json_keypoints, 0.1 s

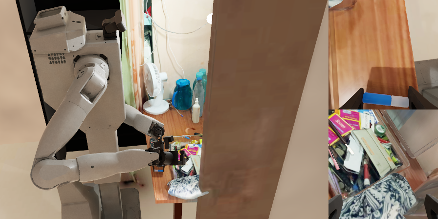R 379 -342 216, 66 48 -58, 74 -51 43, 88. L 294 -205 24, -7 -53 -85, -99 13 0, 47. Camera 144 -1528 1330, 11 82 -56, 99 -13 0
{"right": {"points": [299.2, -399.0, 284.9, 338.3, -313.9, 192.5, 418.9, -369.4, 238.7]}, "left": {"points": [302.3, -142.2, 125.8, 260.8, -201.0, 24.1, 327.2, -209.8, 24.2]}}

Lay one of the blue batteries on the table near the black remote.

{"right": {"points": [299.3, -399.1, 284.9, 337.9, -313.6, 192.2, 419.3, -369.8, 238.8]}, "left": {"points": [301.7, -143.7, 119.9, 283.8, -205.6, 18.1, 304.6, -208.0, 18.0]}}
